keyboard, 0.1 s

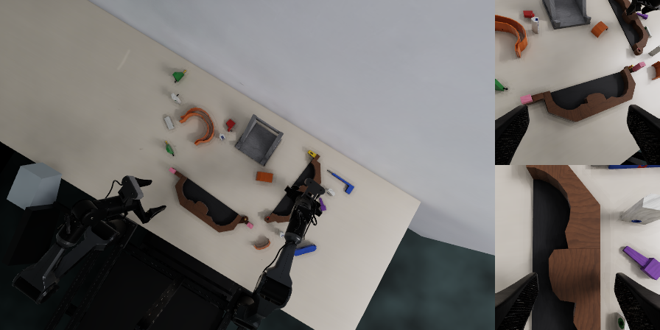R 220 1258 -17, 22 94 26, 79 -1 -61, 76. L -320 1060 -14, 65 73 22, 54 -25 -81, 100. Camera 1314, -1 100 8, 100 1 0

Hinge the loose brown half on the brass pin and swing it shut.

R> f4 w1
